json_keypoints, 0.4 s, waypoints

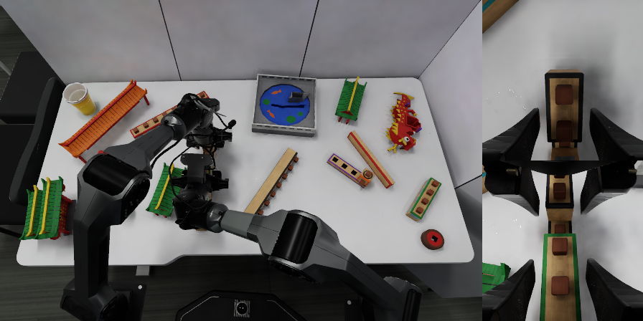R 340 114 52, 71 -3 -71, -5 -100 0, 52. L 423 109 53, 12 0 -99, -5 -100 0, 52. Camera 2 -5 852, 42 2 -91, 1 -100 -2
{"right": {"points": [255.3, 117.6, 137.1, 341.6, 149.5, 52.1, 338.3, 77.9, 52.2]}, "left": {"points": [409.1, 109.6, 172.1, 421.5, 73.5, 52.8, 425.1, 145.5, 53.1]}}

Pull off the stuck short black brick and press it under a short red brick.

{"right": {"points": [255.9, 117.8, 136.8, 342.2, 149.9, 52.1, 339.3, 79.0, 51.9]}, "left": {"points": [409.2, 111.6, 169.9, 422.1, 75.8, 50.6, 425.4, 147.5, 51.0]}}
